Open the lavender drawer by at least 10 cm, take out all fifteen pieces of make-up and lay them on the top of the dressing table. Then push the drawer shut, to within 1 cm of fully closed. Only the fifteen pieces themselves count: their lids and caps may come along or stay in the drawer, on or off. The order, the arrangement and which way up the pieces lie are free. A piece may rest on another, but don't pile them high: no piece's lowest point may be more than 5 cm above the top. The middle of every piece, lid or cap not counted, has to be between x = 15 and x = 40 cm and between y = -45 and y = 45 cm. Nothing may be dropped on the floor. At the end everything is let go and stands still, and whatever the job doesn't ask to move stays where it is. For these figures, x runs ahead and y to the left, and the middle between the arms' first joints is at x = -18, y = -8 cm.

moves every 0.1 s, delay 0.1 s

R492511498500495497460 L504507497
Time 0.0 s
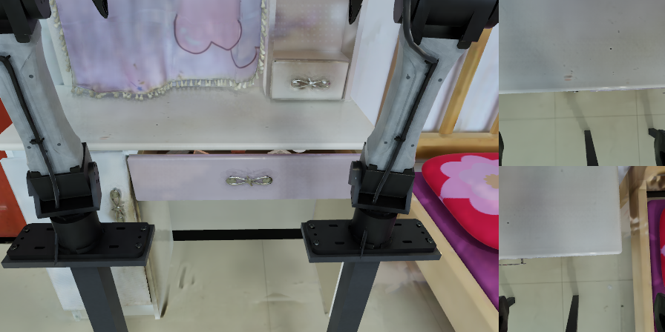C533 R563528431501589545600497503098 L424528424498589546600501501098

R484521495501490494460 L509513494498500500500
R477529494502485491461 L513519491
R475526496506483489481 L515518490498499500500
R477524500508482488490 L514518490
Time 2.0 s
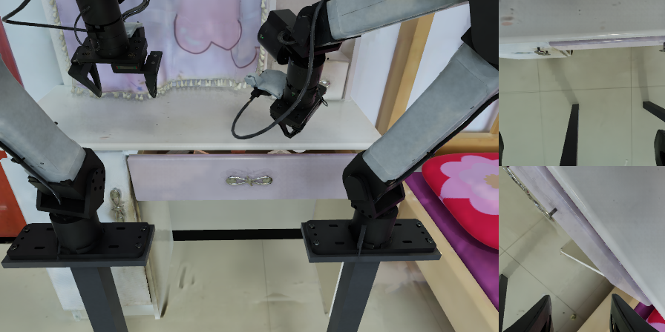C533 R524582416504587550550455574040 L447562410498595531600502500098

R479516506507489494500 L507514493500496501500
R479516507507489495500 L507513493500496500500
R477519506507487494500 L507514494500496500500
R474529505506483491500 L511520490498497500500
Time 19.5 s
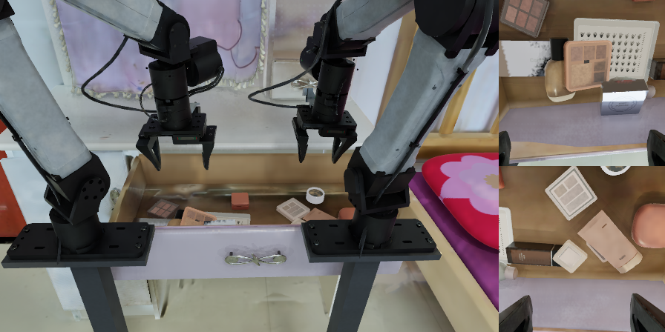C533 R539593405497600500600503500066 L474593394504600502600496498089

R493533484489529501500 L521524484488499496500
R492533483489529501500 L521524484488499496500
R492533483489529502500 L521524484488499496500
R494524486492522501500 L515518488491499497500
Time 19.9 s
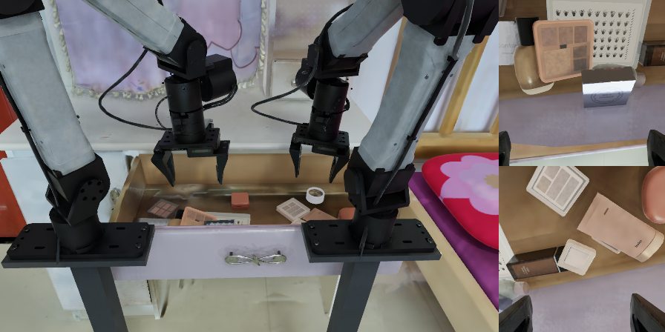C533 R538602402495600492596503473066 L480599391507599491600493497089

R494521486493520501500 L513516489491499497500
R495520487493519501500 L513514489492499497500
R496522484491518501500 L512515489492499498500
R497518484492513500500 L509511491493499499500
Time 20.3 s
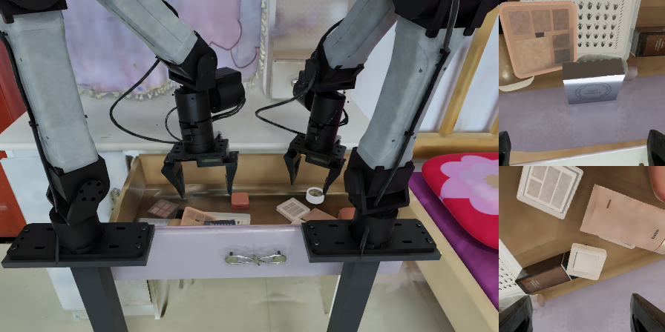C533 R536608401492599490590503456066 L485603388510598484599490497089

R498515485493512500500 L508509493494499499500
R498514485493511500500 L508508494495499499500
R499515483492510500500 L508508494495499499500
R499515482492510500500 L507508494495499499500
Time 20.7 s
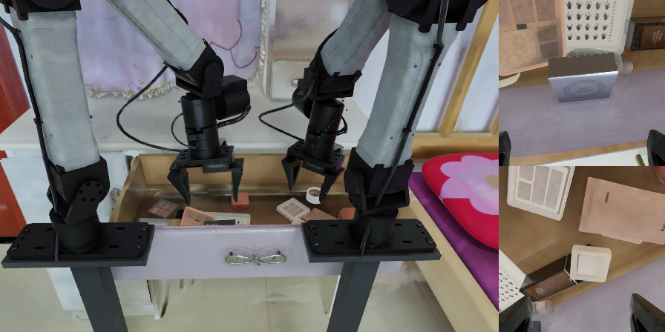C533 R535611401490599489585503447066 L487605386511597480599488497089

R499514483492510500500 L507508494495499499500
R499514483492510500500 L507508493495499499500
R500512484493508500500 L505507494495499499500
R501509484493505499500 L503505495496499500500
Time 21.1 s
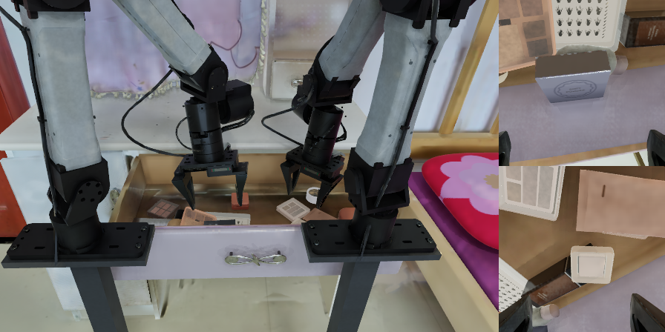C533 R535613400488599488580502440066 L489607385512597477599487497089

R501507485494503499500 L501504497497499500500
R502506485494502499500 L500503497
R502505485494502499500 L499504496
R502505484494501499500 L498504496
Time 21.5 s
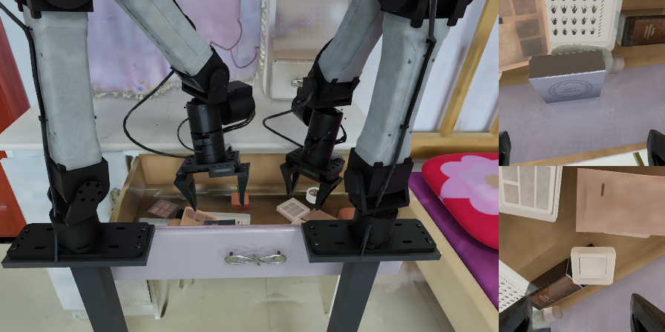C533 R535614400488598488579502439066 L490607385513596477599486497089

R502505485495501499500 L498503497
R501503489496500499500 L498502497
R501501494 L498502498
R501500497 L498501498
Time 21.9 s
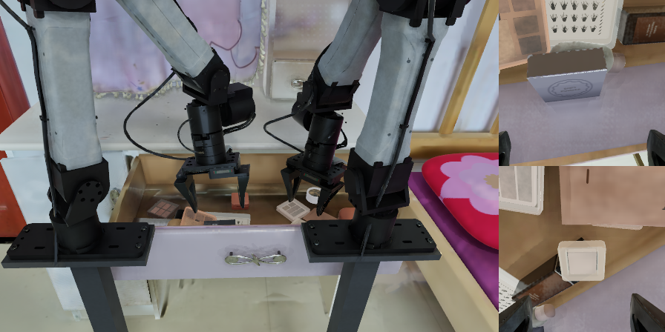C533 R535615396488598484578499438066 L490608385513596475599486498089

R501499498 L498501499
L498501499
L498501499
L498501499
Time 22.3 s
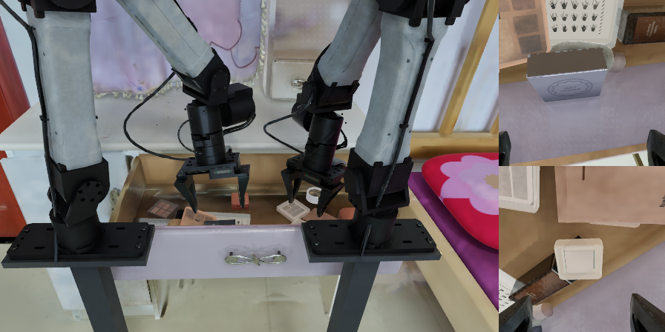C533 R535615396488598483578498438066 L490608385513596475599486498089

L498501499
hold
hold
hold
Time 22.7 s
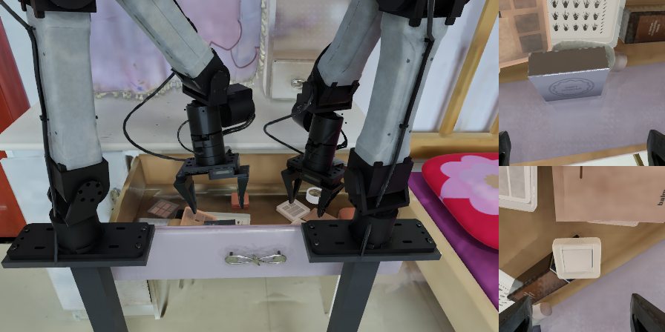C533 R535615396489598483578498438066 L489608384512596475599487498089

hold
R498508501 L501511500
R496516500 L502522500
R494523500 L503530500
R494524500 L505528502
R493521504503501501500 L509522505503500497500
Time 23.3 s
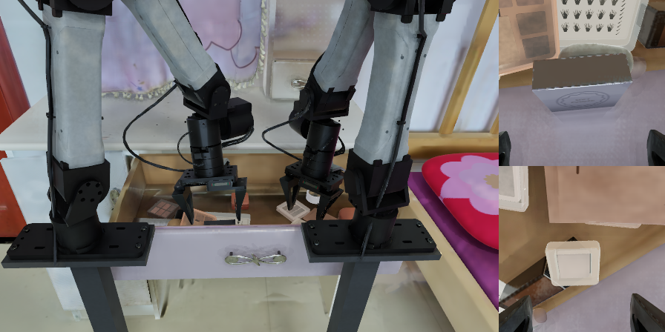C533 R535620394490597480579496439066 L487616383509596472599490499089

R494514507504502502500 L510513506504500497500
R495512506503502502500 L509511505503500497500
R496511504503501501500 L506510503503500498500
R498511501 L504511501
